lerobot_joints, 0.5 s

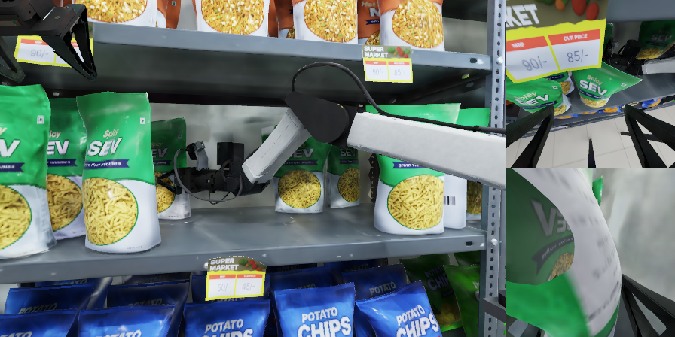R joints 36 162 122 41 -29 1, 537 185 107, 43 90 1, 90 -43 -1, 86. L joints 2 30 51 -54 11 7, 199 277 277, 83 -15 -54, -18 -98 0, 97. Camera -150 64 156, 99 -16 -3, -16 -99 0
{"right_j1.pos": 35.6, "right_j2.pos": 161.9, "right_j3.pos": 121.8, "right_j4.pos": 40.8, "right_j5.pos": -28.7, "right_j6.pos": 0.9, "right_grip.pos": 87, "left_j1.pos": 2.3, "left_j2.pos": 30.1, "left_j3.pos": 50.8, "left_j4.pos": -54.3, "left_j5.pos": 10.6, "left_j6.pos": 7.0, "left_grip.pos": 99}

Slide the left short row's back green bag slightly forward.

{"right_j1.pos": 35.5, "right_j2.pos": 161.9, "right_j3.pos": 121.5, "right_j4.pos": 41.5, "right_j5.pos": -28.3, "right_j6.pos": 1.3, "right_grip.pos": 68, "left_j1.pos": 2.3, "left_j2.pos": 30.1, "left_j3.pos": 50.8, "left_j4.pos": -54.3, "left_j5.pos": 10.6, "left_j6.pos": 7.0, "left_grip.pos": 100}
